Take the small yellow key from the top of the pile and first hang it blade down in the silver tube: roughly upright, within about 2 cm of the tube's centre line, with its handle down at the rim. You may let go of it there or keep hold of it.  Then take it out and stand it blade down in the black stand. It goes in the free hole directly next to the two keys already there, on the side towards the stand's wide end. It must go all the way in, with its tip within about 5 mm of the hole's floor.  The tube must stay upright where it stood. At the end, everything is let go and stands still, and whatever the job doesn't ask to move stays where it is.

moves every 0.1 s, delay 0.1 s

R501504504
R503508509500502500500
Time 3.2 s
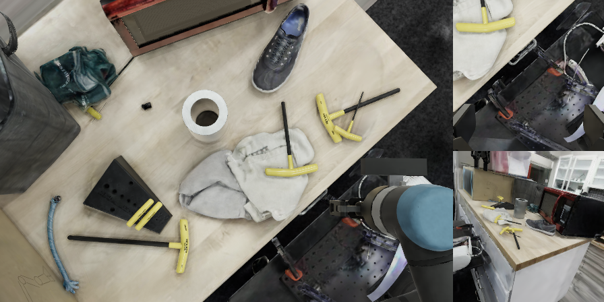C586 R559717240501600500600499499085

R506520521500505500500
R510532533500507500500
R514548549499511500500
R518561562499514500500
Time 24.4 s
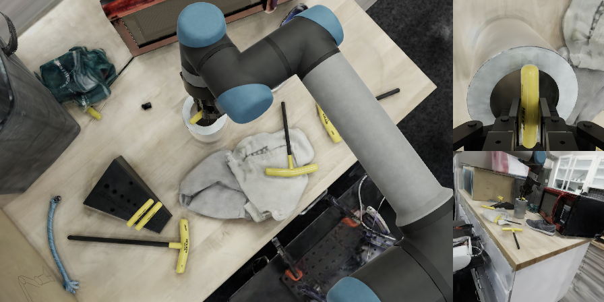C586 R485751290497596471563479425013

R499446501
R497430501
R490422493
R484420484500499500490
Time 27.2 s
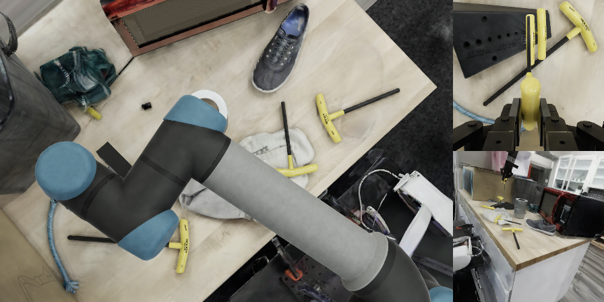C586 R441728236496597475572486432013

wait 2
R501502501499500502490
R501505501497500505490
R502514503493501512490
R503521505488502518490
R505532506484503525490
R507541507481503529490
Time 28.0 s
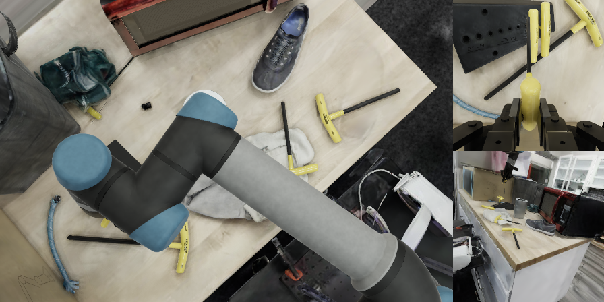C586 R441731236488595470572487432013

R509548506481503530490
R512552505482503529490
R512549503485503525490
R511546501488502520490
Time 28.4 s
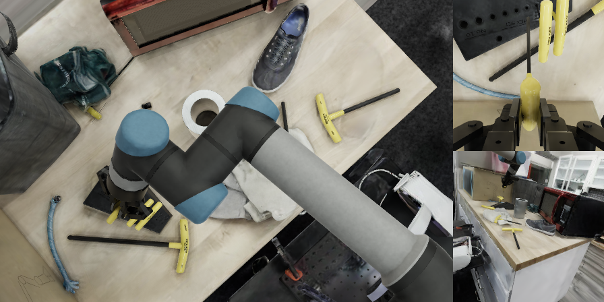C586 R443745238464581454573494432013

R508537500492502514490
R506530499495501509490
R504520499498501506490
R502513499499500503490
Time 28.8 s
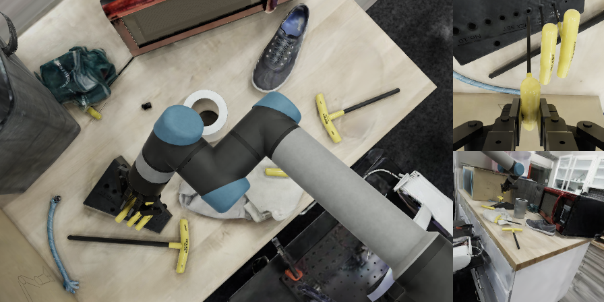C586 R445754237455573449572497431013

R501508500
R501504500
R501502501
hold
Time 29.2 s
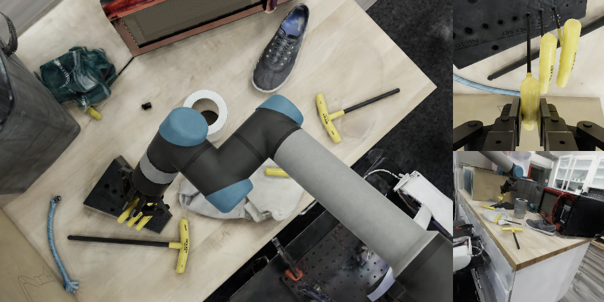C586 R445756237454573449573498431013

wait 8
R499500499
R498500498
R497500498
R497500497
R497500497
R497500497
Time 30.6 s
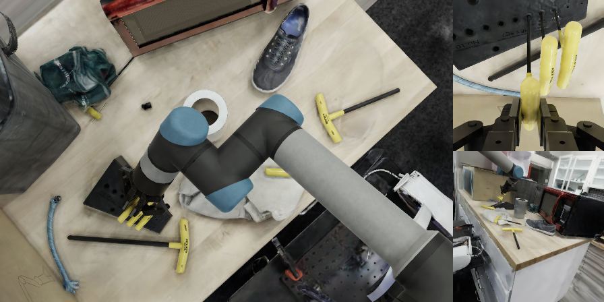C586 R445756237454573449572498431013

R496500497
R497500497
R497500497
R497500497
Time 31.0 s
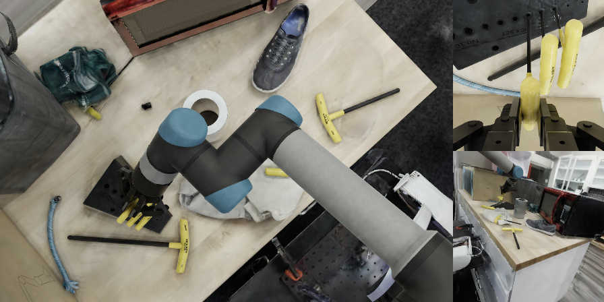C586 R444757237454573449572498431013

R497500498
R497501498
R498502498
R498502498
R498502498
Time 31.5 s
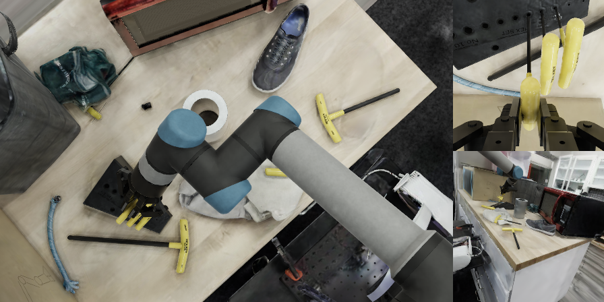C586 R444757237454573449572498431013

R499502498
R499503498
R499504498
R499504498
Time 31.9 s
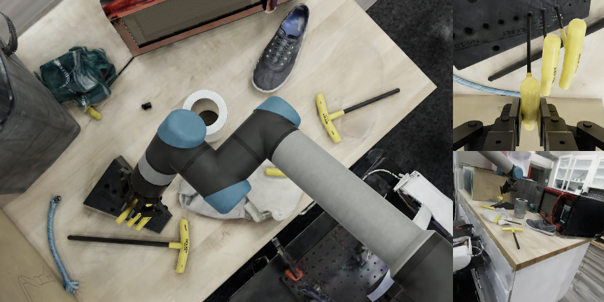C586 R444757237453573449572498431013

R499504498
R499504498
R500504498
R500504498
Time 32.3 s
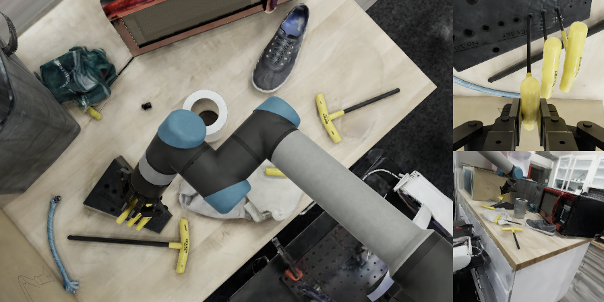C586 R444758237453573449572498431013

R500504498
R499504499
R499503499
R499502499
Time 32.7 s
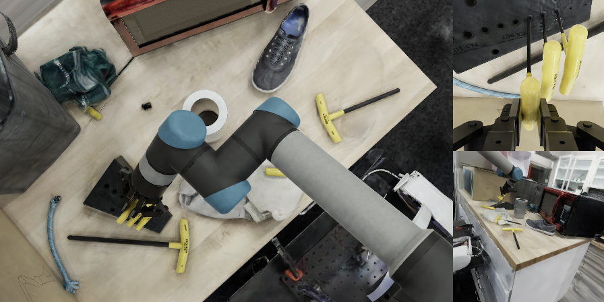C586 R444759237453573449572498431013

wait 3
R500501499
R500502499
R500503499
R500505499
R500505500
R501505500
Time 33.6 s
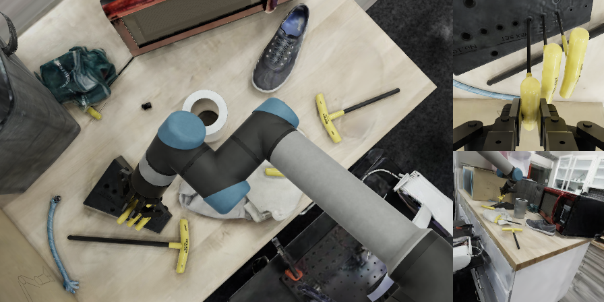C586 R444760236454573449573498431013

R501504500
R501502500
hold
hold
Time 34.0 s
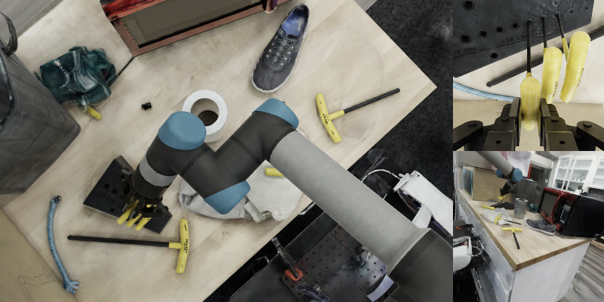C586 R444761236454573449573498431013

hold
R501501500500500500514
R501500500500500500509
R501498501500500500509
R502496502500500500509
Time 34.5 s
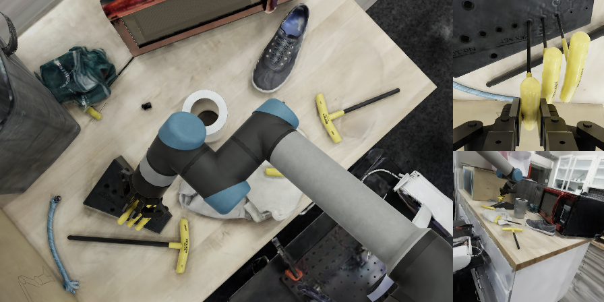C586 R444761236453572449573498431021

R505485505500500500529
R507474508500500500528
R511459513501501500528
R514447517501501500527
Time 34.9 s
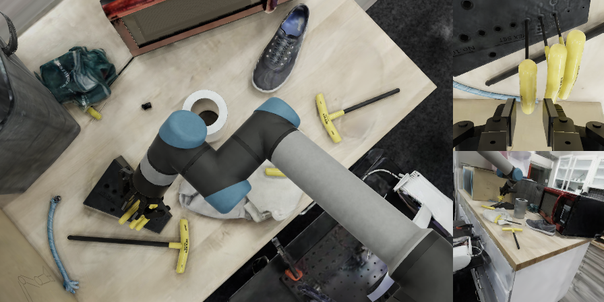C586 R445758237454572449573497431037

R513448516501501500513
R512453515
R508466511
R506477507
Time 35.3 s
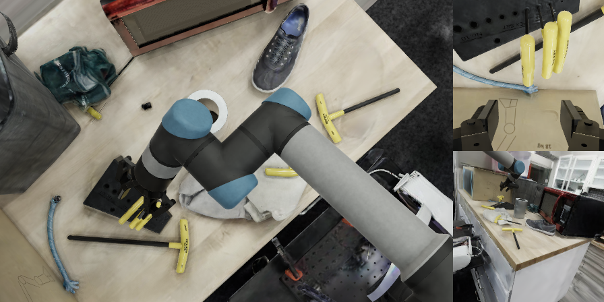C586 R448748240454573449572497431050

R503485505
R502490503
R501492503
R501493503
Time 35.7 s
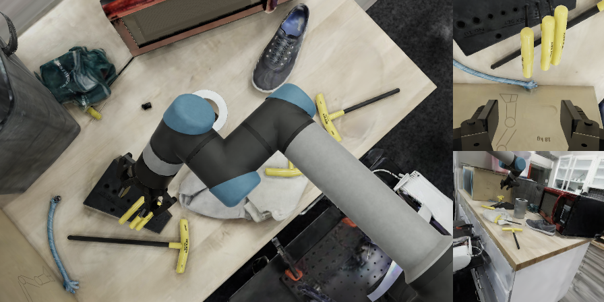C586 R448745241454573449572497431050

R501494502
R501496502
R500498501
hold
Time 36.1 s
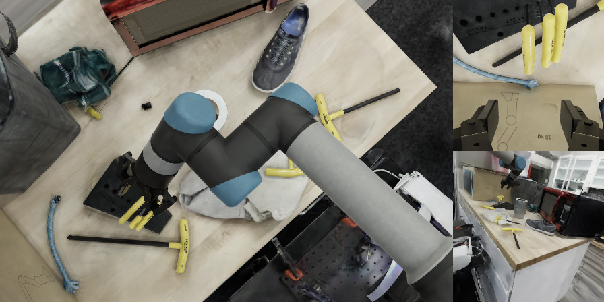C586 R449744241453573450572498431050

hold
hold
hold
hold
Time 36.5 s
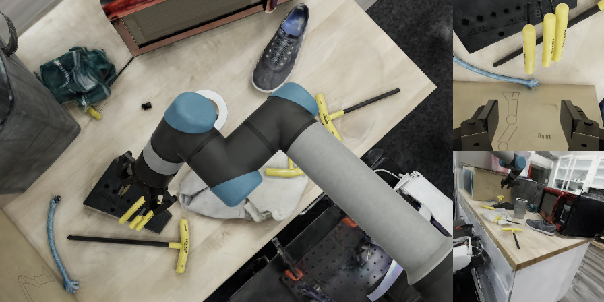C586 R449743241453573450572498431050

hold
hold
hold
hold
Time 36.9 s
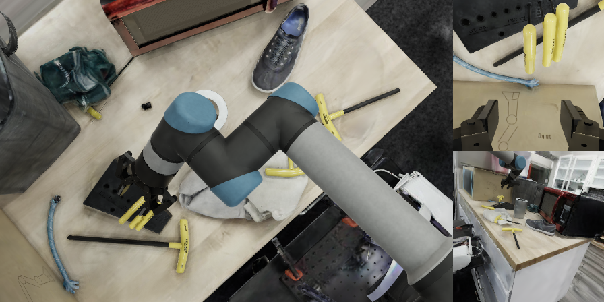C586 R448743241453573450572498431050

hold
hold
hold
hold
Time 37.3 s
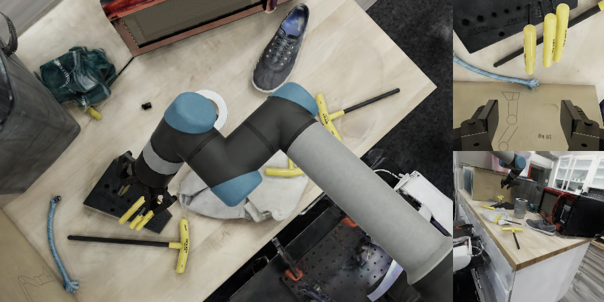C586 R448744241453573450572498431050

hold
hold
hold
hold
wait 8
done
